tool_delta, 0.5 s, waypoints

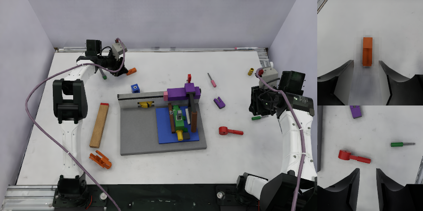R 356 754 449, -14 77 62, 98 1 21, 27. L -172 896 762, 74 49 45, 51 2 -86, 41. Camera 954, 0 86 52, 100 0 0

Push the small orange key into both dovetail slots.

R500500500500500500501 L482501527498500500499
